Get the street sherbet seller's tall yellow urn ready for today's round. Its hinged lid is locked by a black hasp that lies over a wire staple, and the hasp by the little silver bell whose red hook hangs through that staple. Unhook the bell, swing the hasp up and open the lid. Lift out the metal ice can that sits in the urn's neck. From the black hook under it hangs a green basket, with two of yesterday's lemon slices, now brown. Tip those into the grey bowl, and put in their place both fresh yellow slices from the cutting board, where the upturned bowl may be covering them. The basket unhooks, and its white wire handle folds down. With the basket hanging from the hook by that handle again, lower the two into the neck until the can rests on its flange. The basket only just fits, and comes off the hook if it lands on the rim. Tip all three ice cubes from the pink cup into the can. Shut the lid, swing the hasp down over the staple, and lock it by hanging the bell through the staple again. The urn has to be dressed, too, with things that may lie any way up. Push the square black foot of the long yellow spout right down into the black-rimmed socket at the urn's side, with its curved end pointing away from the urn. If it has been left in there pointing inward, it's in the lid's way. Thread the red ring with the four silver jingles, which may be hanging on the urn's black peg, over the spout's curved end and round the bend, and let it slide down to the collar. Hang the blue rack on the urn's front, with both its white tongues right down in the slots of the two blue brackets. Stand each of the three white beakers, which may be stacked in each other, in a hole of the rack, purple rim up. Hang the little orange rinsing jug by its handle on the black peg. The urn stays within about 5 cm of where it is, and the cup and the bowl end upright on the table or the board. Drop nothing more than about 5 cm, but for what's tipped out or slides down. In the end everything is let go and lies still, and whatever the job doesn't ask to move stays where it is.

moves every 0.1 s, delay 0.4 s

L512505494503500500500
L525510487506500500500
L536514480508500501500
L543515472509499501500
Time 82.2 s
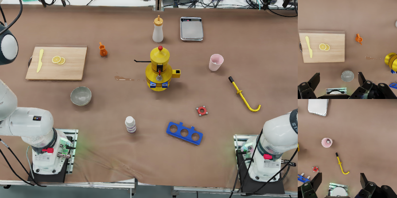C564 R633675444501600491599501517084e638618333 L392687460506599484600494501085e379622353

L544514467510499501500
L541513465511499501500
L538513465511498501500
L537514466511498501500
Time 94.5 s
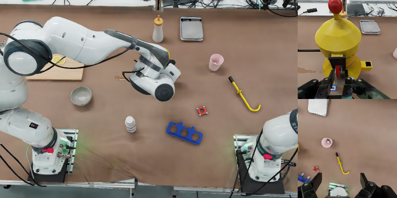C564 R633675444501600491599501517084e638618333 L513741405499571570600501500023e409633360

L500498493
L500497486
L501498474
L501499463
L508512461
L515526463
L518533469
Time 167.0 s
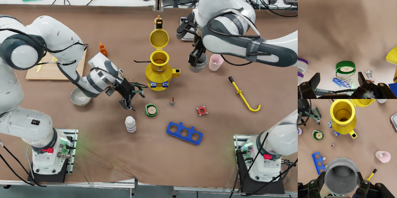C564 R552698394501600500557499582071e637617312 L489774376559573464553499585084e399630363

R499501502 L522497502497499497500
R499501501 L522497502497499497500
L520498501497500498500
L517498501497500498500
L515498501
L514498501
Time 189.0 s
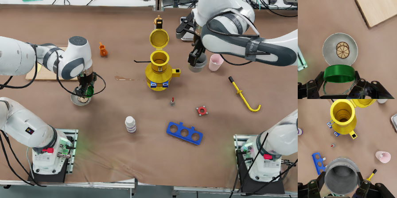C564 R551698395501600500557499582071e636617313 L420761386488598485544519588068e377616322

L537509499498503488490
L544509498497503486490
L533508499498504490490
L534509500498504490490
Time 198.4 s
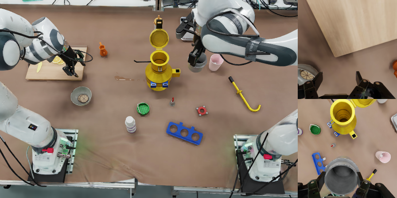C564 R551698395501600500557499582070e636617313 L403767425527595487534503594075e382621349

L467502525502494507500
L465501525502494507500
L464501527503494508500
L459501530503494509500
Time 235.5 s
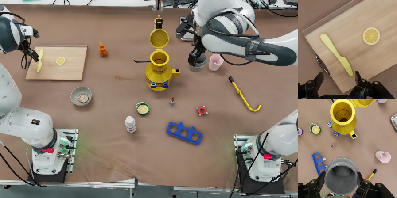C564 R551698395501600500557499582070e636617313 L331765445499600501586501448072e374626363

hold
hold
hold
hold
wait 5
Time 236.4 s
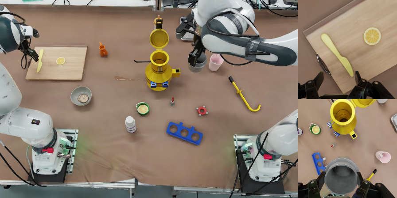C564 R551698395501600500557499582070e636617313 L330765446499600501586502448072e374627363

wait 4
L515501503499504500500
L530501507499507500500
L543502510499510500500
L534500507499508501500
L535500506500508501500
L536499505500508502500
L538500505500509502500
L532499502499508502500
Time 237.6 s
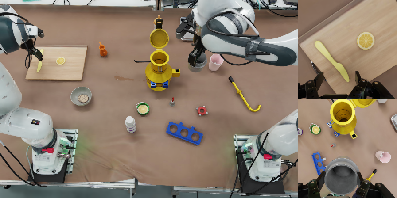C564 R551698395501600500557499582070e636617313 L338766448500600501582501443072e375627364

L529499501499507502500
L523499500499506502500
L520498500499505502500
L517498499499505502500
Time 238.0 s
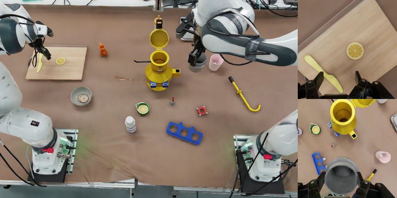C564 R551698395501600500557499582070e636617313 L349767451500600501577500436072e378627364

L514498499499504503500
L511498499499504503500
L510497499499503503500
L509497499499503503500
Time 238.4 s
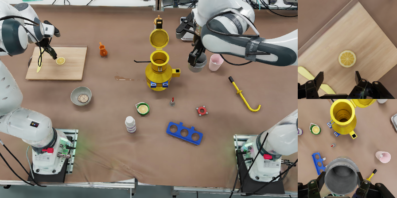C564 R551698395501600500557499582070e636617313 L357767452501600501573500432072e380627364

L509497500500502503500
L509497500500502502500
L506497500
L503497499
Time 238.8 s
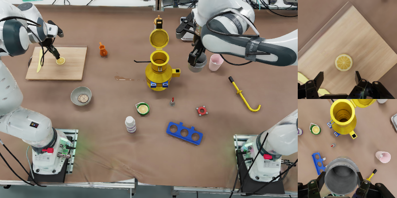C564 R551698395501600500557499582070e636617313 L361767453501600501571500429072e381627364

L501497498
L500497498
L500497498
L500497498
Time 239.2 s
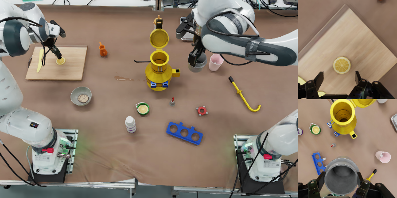C564 R551698395501600500557499582070e636617313 L363767453501600501569500428072e382627364

L500497498
L500497498
L500497498
L500497498
L500497498
L500498498
L500498498
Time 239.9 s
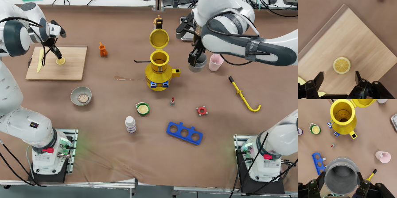C564 R551698395501600500557499582070e636617313 L364767453500600501569501427072e382627364

L500498498
L500498498
L500498498
L500498498
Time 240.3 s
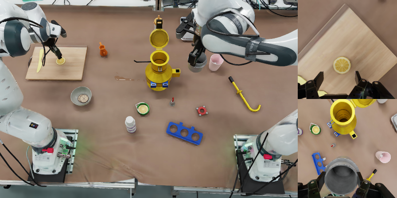C564 R551698395501600500557499582070e636617313 L364767453499600501569501428072e382627364

L501498498
L501499498
L501499497
L501500498
L501500498
L501500498
L501500498
L501500498
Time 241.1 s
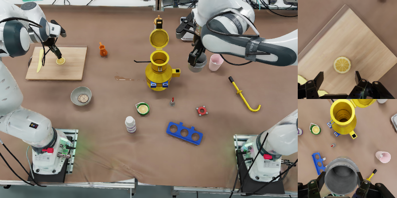C564 R551698395501600500557499582070e636617313 L363767453499600501569501428072e382627363

L500513498
L499522498
L499529500
L499532502
L499533505
L499531507
L498527507
L498523508
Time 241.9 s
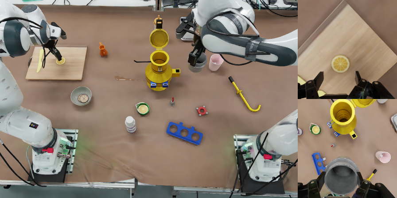C564 R551698395501600500557499582070e636617313 L363769451498600501569502428072e382627364

L498521508
L498518509
L498519509
L498519509
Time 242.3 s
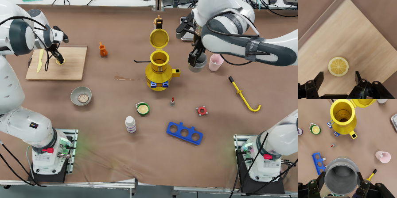C564 R551698395501600500557499582070e636617313 L364775450498600500570502428072e384629367

L498518509
L498516509
L498514510
L498512510
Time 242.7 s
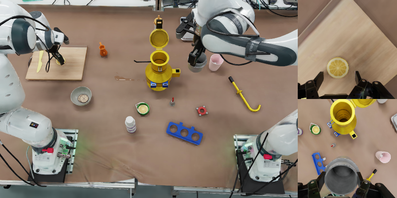C564 R551698395501600500557499582070e636617313 L364778450498600500570502428072e384630369

L498511510
L498511510
L498511510
L498511510
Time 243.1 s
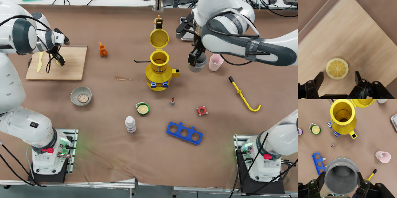C564 R551698395501600500557499582070e636617313 L364779450498600500570502428072e384631370

L497510509
L497509507
L499505504
L501502503
L502499502
L502498501
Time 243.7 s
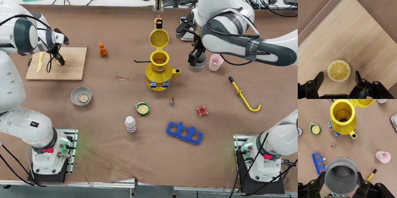C564 R551698395501600500557499582070e636617313 L363781452499600501569501428072e384632372

hold
hold
hold
hold
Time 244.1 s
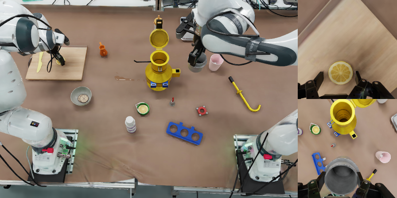C564 R551698395501600500557499582070e636617313 L363782453499600501569501428072e384634374

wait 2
L501499499
L501500499
hold
L500501499
L500501499499500500495
L500501499499500500495
L500502499499500500495
L500502499
L500503499
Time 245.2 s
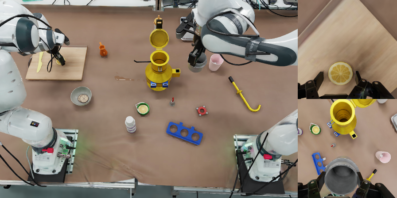C564 R551698395501600500557499582070e636617313 L363782453499600501569501428072e384634374

L500503499
L499503499
L499504499
L499503500
L499503500
L499502500499500500495
L499502500499500500495
L499502500499500500495
L499502500
L499503499
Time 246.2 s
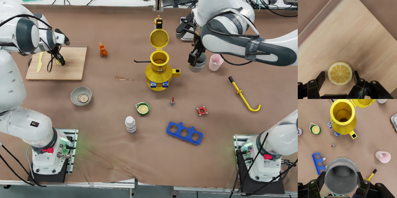C564 R551698395501600500557499582070e636617313 L363783453499600501569501428066e384634374

L499502499
L500502499
L500502499
L500502499
L500502499
L500502499
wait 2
L500501499
L500501499500500500494
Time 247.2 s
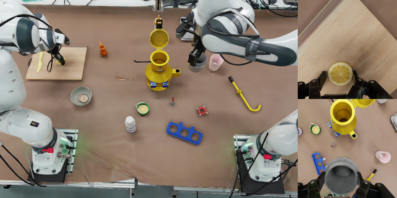C564 R551698395501600500557499582070e636617313 L363783453499600500569501428061e384634374

L500501499500500500494
L500501499500500500484
L499502499501500500488
L499502499501500501488
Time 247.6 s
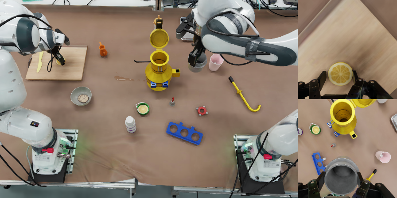C564 R551698395501600500557499582070e636617313 L363783453499600500569500428061e384634374

L499502499501500501488
L499502499
L499502499
L499502499
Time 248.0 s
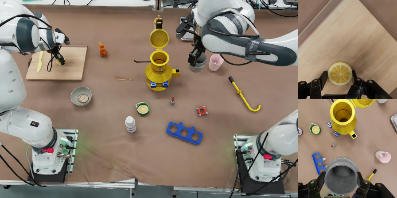C564 R551698395501600500557499582070e636617313 L363783453500600500569500428057e384634373

L499502499
L499502499
L499502499
L499502499
L499502499
L499502499
L499502499
L499502499
L499502499
L499502499
L501479498
L503457497501501501490
L516454489500504501490
L529455481500506500490
L540464472501507500490
L545476465501507501490
L545483461501508501490
L544486462501508501490
L531487471502505501490
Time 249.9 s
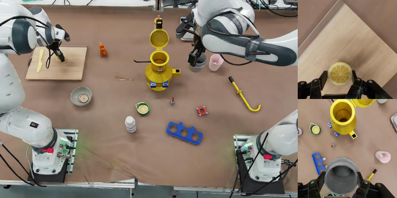C564 R551698395501600500557499582070e636617313 L367774453500600499565500424057e384630368

L531487473502505501490
L533486472503506501490
L539486470503507501490
L531487474503505500490
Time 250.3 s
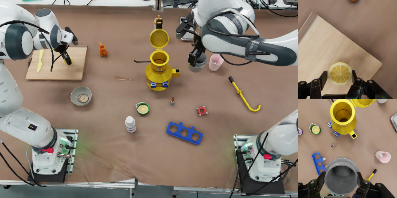C564 R551698395501600500557499582070e636617313 L380771445500600498558498418057e386626361

L533487473503506500490
L533487473503507500490
L538486470503507500490
L531487475504505500490
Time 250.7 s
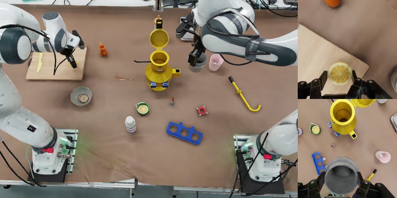C564 R551698395501600500557499582070e636617313 L390771439499600497552498414057e386624357

L532487474504506500490
L533487473504506500490
L538487470503507500490
L530488475503505500490
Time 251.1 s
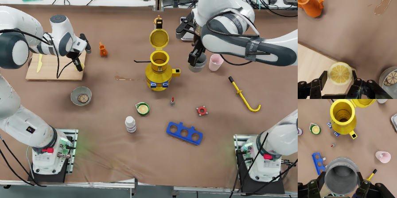C564 R551698395501600500557499582070e636617313 L400770433499600497545498411057e387622352

L531488474503506500490
L532487473503507500490
L536487470503508500490
L528488475503505500490
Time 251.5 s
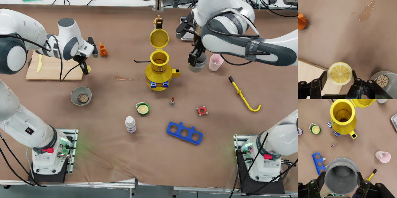C564 R551698395501600500557499582070e636617313 L410768427499600497538498408057e387621349

L529487473503505500490
L530487473503506500490
L534487470503507500490
L526488474503506500490
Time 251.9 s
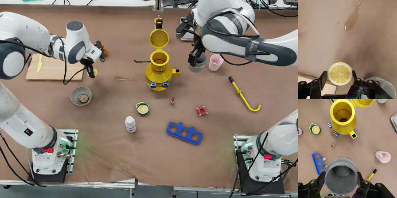C564 R551698395501600500557499582070e636617313 L420768421499600497531498405057e388620346

L527488473502506500490
L528487473502506500490
L533487470502507501490
L525487475502505501490
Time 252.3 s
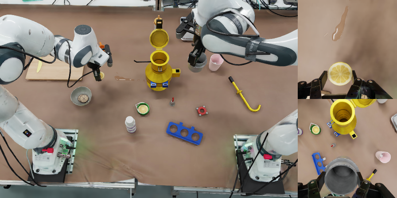C564 R551698395501600500557499582070e636617313 L430767415500600498524498403057e389620343

L527487475502505500490
L529486477502506500490
L534486475502507500490
L527486480502505500490
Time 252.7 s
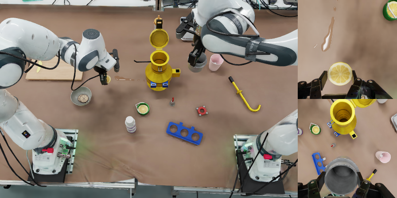C564 R551698395501600500557499582070e636617313 L440766409500600498516498401057e391620341

L529487479502505501490
L531487478502505501490
L536487476502507501490
L528489481502505501490
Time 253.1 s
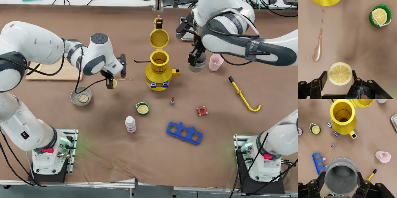C564 R551698395501600500557499582070e636617313 L449765402500600498508498400057e392620340

L529491481502505501490
L530493481502505501490
L536493479502506501490
L529495484502505501490
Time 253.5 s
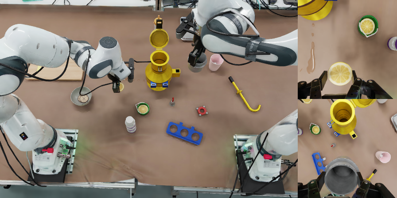C564 R551698395501600500557499582070e636617313 L459763396500600498500498400057e394620338

L531496483502505501490
L533497483502506501490
L537496481502507501490
L529497485502505502490
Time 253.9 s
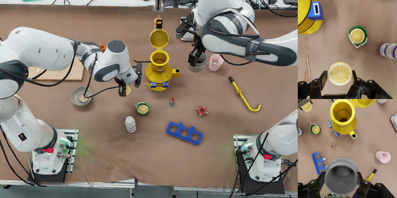C564 R551698395501600500557499582070e636617313 L468761389500600498493498400057e396620337

L531496484502505502490
L533496484502506502490
L538495482502507501490
L529496487503505501490
